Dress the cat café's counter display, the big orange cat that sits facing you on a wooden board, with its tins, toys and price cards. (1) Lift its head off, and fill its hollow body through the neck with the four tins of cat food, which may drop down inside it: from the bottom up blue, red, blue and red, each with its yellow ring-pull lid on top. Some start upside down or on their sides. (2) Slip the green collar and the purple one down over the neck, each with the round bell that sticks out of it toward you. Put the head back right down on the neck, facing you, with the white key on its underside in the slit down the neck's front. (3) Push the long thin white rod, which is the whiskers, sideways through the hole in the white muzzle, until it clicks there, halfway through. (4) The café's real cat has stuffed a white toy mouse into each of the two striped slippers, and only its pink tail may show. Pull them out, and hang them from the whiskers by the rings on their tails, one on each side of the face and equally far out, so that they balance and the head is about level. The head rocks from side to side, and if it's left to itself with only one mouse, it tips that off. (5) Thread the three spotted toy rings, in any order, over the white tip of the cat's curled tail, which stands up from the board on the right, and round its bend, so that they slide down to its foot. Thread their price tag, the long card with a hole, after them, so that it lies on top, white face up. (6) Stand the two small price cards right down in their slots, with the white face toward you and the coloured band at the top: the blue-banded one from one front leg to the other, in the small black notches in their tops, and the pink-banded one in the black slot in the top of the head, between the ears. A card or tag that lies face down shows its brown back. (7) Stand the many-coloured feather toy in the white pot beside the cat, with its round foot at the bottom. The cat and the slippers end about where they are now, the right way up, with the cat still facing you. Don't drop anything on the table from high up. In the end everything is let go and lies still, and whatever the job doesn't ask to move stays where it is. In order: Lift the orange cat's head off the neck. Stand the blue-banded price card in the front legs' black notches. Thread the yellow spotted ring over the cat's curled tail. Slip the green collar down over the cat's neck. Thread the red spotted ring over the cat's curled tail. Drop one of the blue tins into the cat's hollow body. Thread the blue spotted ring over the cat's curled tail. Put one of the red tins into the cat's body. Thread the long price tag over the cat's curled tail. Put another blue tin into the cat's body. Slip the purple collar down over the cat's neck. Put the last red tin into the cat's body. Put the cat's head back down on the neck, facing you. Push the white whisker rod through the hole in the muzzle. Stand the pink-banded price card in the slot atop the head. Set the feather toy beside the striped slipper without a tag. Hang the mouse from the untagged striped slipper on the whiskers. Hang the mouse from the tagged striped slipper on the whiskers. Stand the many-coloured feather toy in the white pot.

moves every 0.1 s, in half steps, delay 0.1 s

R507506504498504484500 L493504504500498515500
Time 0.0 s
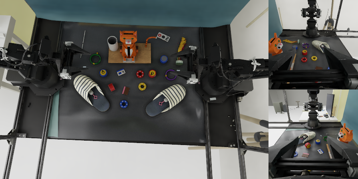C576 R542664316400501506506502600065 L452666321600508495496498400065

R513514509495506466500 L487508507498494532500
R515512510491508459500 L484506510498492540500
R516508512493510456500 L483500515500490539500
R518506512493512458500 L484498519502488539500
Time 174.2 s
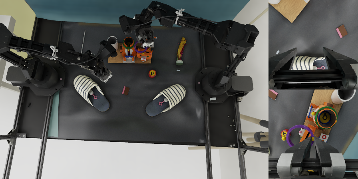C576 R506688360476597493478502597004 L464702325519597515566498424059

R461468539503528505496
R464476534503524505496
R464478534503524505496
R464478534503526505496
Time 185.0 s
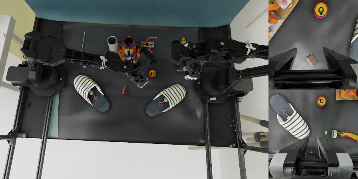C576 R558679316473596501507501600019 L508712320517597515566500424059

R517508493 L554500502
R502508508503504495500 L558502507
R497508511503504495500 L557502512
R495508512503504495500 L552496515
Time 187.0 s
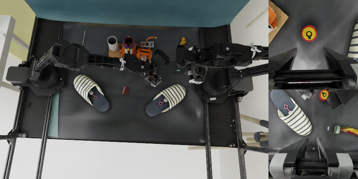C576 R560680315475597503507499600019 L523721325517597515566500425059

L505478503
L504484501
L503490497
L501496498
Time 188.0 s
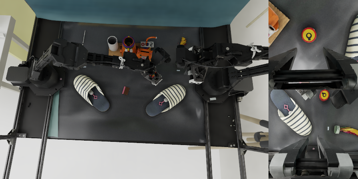C576 R560680315475597503507499600019 L524718325519597514565498424059

L520536530
L513542526
L508544516
L506544507
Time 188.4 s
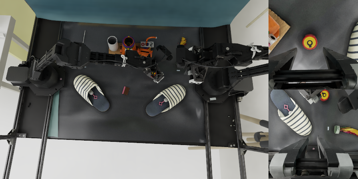C576 R560680315475597503507499600019 L527721329520597514566497425059

L503542505
L502540506
L502538506
L502540508
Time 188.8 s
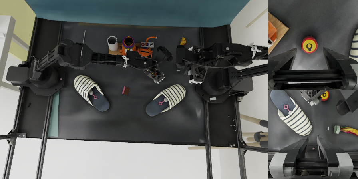C576 R560680315475597503507499600019 L528724329521597514565497424059

L500540508
L500534506
L499528504
L497524503
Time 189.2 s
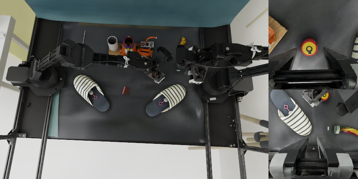C576 R560680315475597503507499600019 L528726330521597514565497424059

L497522503
L497522503
L497524503
L497516503
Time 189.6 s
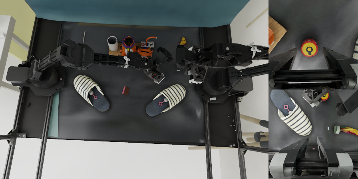C576 R560680315475597503507499600019 L528728330520597514565498424059

L497510505
L499504502
hold
hold
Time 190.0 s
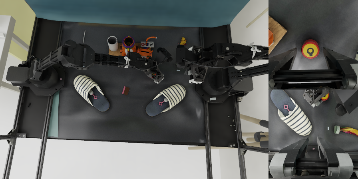C576 R560680315475597503507499600019 L528729331519597514566498425059

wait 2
L499500498500500500469
L499500498500500500469
L499502498500498500482
L499502498500498500488
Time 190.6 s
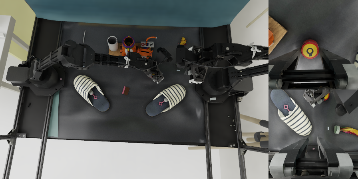C576 R560680315475597503507499600019 L528729331519597514566498425041

L499502498500500500488
L499502498500500500488
L499472488
L501444479499502498490
L504428474501504496490
L499416451500506494490
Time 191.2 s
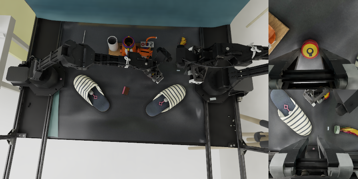C576 R560680315475597503507499600019 L527726330517597515566500425041

L491414434500508494490
L484420424499508496490
L472420435499508498490
L461420448500506500490
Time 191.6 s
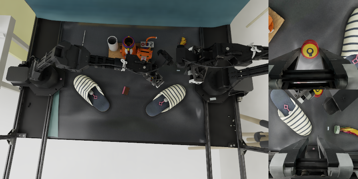C576 R560680315475597503507499600019 L525715319518597514562500422041

L461418461499504498490
R501512518501502504500 L453420479499504498490
R503524534500504506500 L446420492499506498490
R507534548500508506500 L446420498499506498490
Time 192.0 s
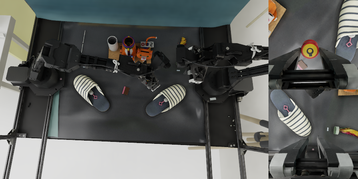C576 R560682319472596503508499600019 L516702316519597514561500420041

R508550552499510504524 L445426510499506498490
R508562552498512507524 L444434521499506498490
R509570551498512507513 L442434532499506498490
R509550533499508502500 L458454530
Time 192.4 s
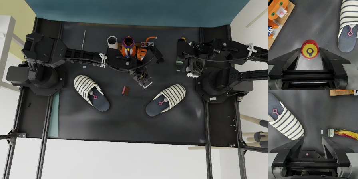C576 R561689327468595505513499599042 L508693318520597513557500418041

R508552531499508502507 L461462539500502500490
R505562536497506505507 L459464550498504501490
R507572548498510507500 L452458560498504501490
R509554533497510503500 L465468547
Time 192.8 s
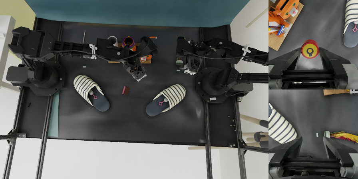C576 R561699335464593507517500598049 L501685327520597513555499417041

R507532511496506501500 L470474551500502500490
R506516498 L470478558501506502490
R507512496 L465476571500506500490
R507510496 L474482557
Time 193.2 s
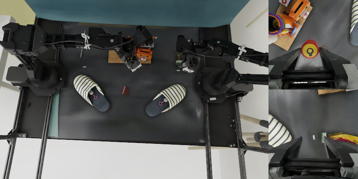C576 R561701336463593507518500598049 L496682337520597512552500415041

R505510497 L480488559498500501490
R507510496 L485492562498504501490
R505508497 L481492577498504501490
R504506499 L485490560
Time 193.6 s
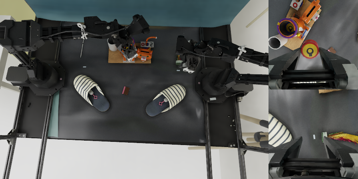C576 R562702335464593506519501598049 L494681346520597512550500413041

L491492560499502498490
L497496559
L500496564499504498490
L502500562
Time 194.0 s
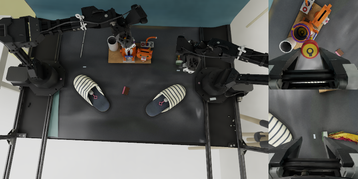C576 R562702335464593506519501598049 L493680357520597512548500412041

L504502538
L507514517
L510526506
L510530506
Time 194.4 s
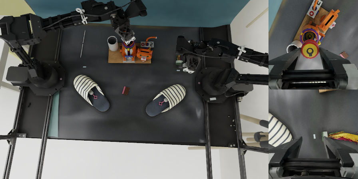C576 R562702335464593506519501598049 L493681362521597512548500412041

L503532505
L501530504
L501528504
L502528506
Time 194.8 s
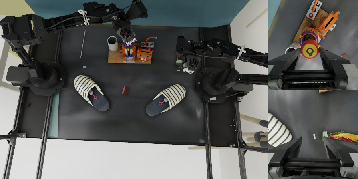C576 R562702335464593506519501598049 L494685362522597512548500412041

L501530504
L501524504
L499520502
L499514502
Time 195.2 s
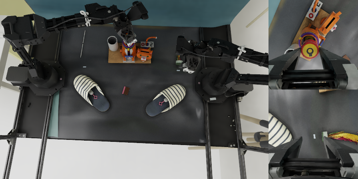C576 R562702335464593506519501598049 L495687363521597512548500412041

L497512503
L499510502
L499510502
L499508502
L498508501
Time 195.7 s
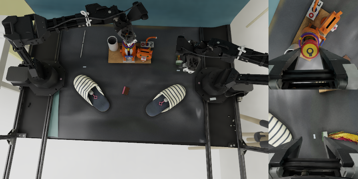C576 R562702335464593506519501598049 L495688363521597511548500412041

hold
hold
hold
hold
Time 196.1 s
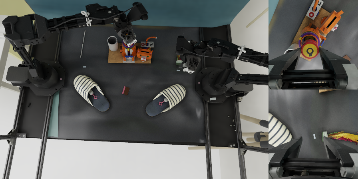C576 R562702335464593506519501598049 L494689363521597511548500412041

L501506502
L501512502
L501518502
L499518504
L499518502
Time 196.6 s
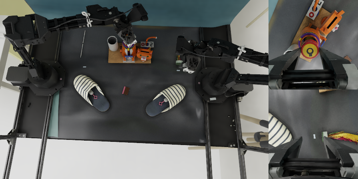C576 R562702335464593506519501598049 L494691363521597511548500412041

L499516504
L501512504
L501508502
hold
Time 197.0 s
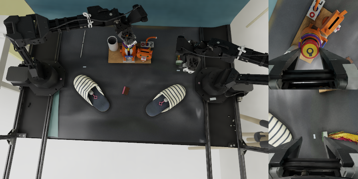C576 R562702335464593506519501598049 L495693364521597511548500412041

hold
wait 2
L499506498
L499512498
L500512500
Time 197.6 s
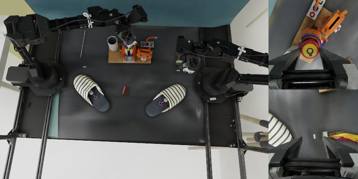C576 R562702335464593506519501598049 L494694364521597511548500412041

L500512500
L498516501
L498514499
L500506500
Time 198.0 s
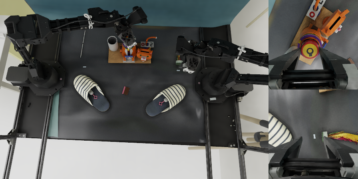C576 R562702335464593506519501598049 L495696364521597511548500412041

L498506501
hold
hold
hold
R478484512 L498500499500500500515
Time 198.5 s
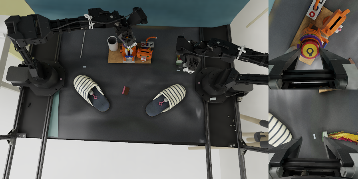C576 R562702335464593506519501598049 L495697364521597511548500412041

R455470524 L499498498500500500515
R455468526 L500500500500500500511
R446474529 L496476501501498498500
R436476533 L494454500501496496500
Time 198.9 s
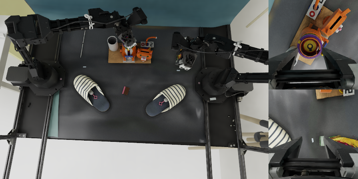C576 R554698340465593505519502598049 L494697364520597511548500412055

R425474538 L492434500502496493500
R440480532 L498432501504496491500
R437482529 L476456496504488491500
R430484531 L452480492504482493500
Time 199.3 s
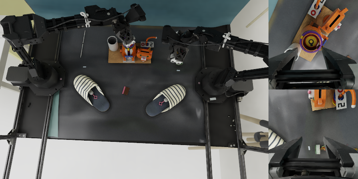C576 R545697346466594505520502598049 L491690364521597512552500414055

R420482536 L434494484505480495500
R437484527 L449498487503484497500
R436492523 L447506489505484497500
R428498525 L441514489505480497500
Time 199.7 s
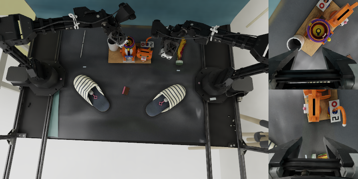C576 R534697351466594505520502598049 L481691363520596517563500422055

R418502526 L433516491505476497500
R435498519 L450514491503484497500
R455506504 L448516491503484497488
R469518492 L438524492503478497488
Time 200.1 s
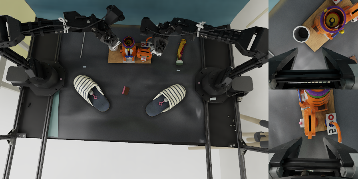C576 R524700355466594505520502598049 L470694362519596521573501431050

R473524484 L428526492506476498493
R482514486 L451518494504486499500
R491504488 L451520494504486499491
R496496493 L440524493506480498491
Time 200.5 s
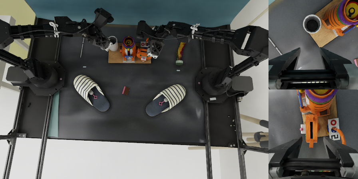C576 R521704354465593506520502598049 L460698361517595525581501442040

R498492492 L428528492506474498495
R498494492 L425530491505476497491
R500494492 L425534491506476498491
R498492492 L425534491506476498495
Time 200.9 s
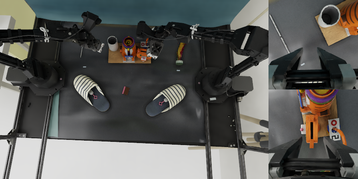C576 R521704354465594505519502598049 L446703360515594531591500458027

R499490496 L426536493506476500500
R499490498 L424538493506476500500
R500494500 L426540493504476501500
L432542495504478501500
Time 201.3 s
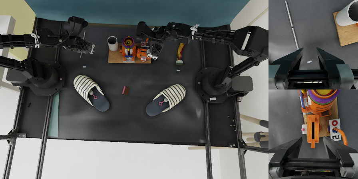C576 R521703353464593506519501598049 L432709359511592537597498476027

L442542499504480501500
L449538501502484501500
L457534503502486501500
L464528503503488503500
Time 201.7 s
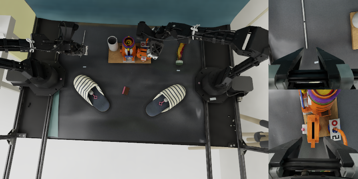C576 R521703353464593506519501598049 L425714359509592539599496486027

L476522502501492504500
L485522504500498506500
L491522506
L494524508
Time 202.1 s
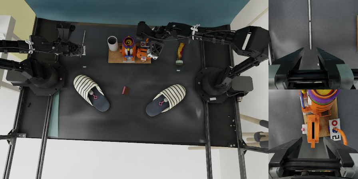C576 R521703353464593506519501598049 L423716360508591540599496489027

L496524507
L494526508
L494526508
L491520506
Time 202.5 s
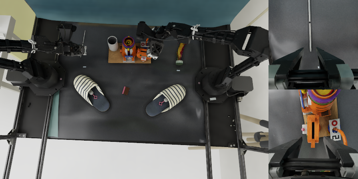C576 R521703353464593506519501598049 L423719361508591540599496489027

L490516503
L492512500
L492510500
L492510500
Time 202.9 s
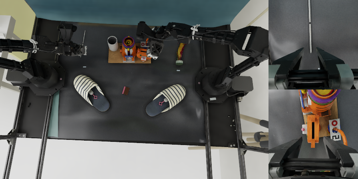C576 R521703353464593506519501598049 L423719361508591540599497489027

L494510500
L496508499
L496504501
hold
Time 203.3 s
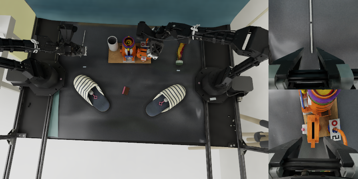C576 R521703353464593506519501598049 L422720361506592540599498489027

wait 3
R494516502
R488530501
R486538502502502501500
R491532498
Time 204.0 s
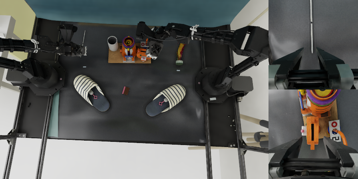C576 R519705354463593507520501598049 L422721361506592540599499489027

R493530498
R494528502
R494530502
R494528500
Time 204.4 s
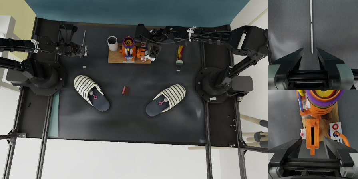C576 R518709354462592508520500598049 L422721361506592540599499489027

R495528497
R493526498
R493524498
R495520497
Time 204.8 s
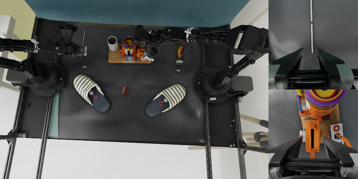C576 R517712354463592508520500598049 L422721361506592540599499489027

R498514499
R499512496
R501510498
R499510498
R499510498
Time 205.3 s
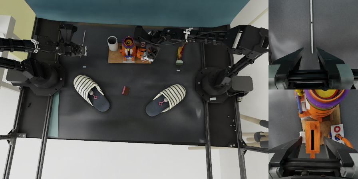C576 R517713354463593507520500598049 L422721361506592540599499489027

R499508498
hold
hold
hold
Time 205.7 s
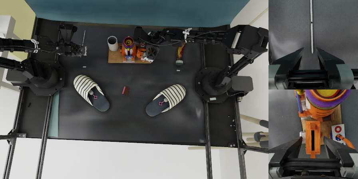C576 R517713354463593507520500598049 L422721361506592540599499489027

hold
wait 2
R500500500500500500470
R500498500500500500470
R500498500500500500482
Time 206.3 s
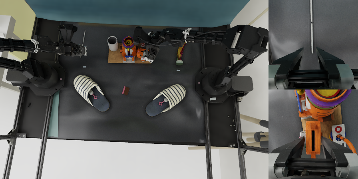C576 R517713354463593507520500598032 L422721361506592540599499489027

R500498500500500500488
R500498500500500500488
R500500500500500500488
R497462503501500502490
R493422504502500506490
R487384506504500507490
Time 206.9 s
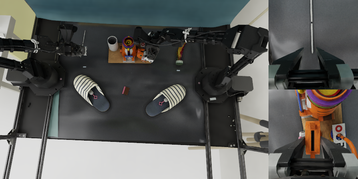C576 R517708354464593506519501598032 L422721361506592540599499489027

R486360508504500509490
R485362506503496505490
R484368502501494502490
R476374502500492500490
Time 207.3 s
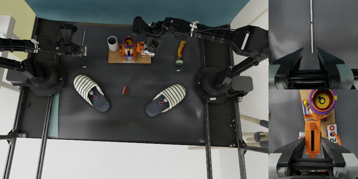C576 R515691354464593505517501599032 L422721361506592540599499489027

R469376502500490500490
R452384505501488502490
R436392507501486502490
R425428514502488501490
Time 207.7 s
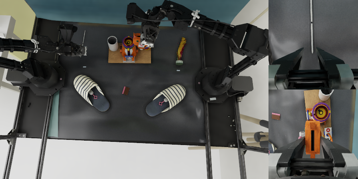C576 R508672355465594503511501599032 L422721361506592540599499489027

R428460517501488502490
R437482519501490504490
R451484517501494504490
R471494514
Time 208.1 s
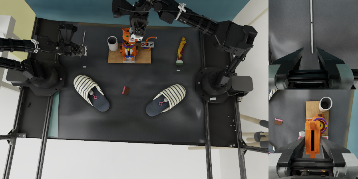C576 R497669358466594500505501600032 L422721361506592540599499489027

R488502516
R495502514502500506490
R498504515
R500506516
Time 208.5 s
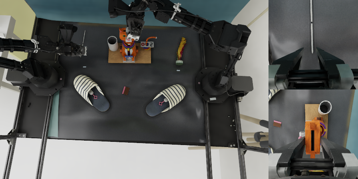C576 R495671359466594500504501600032 L422721361506592540599499489027

R503506518
R503508518
R503508518
R502504516
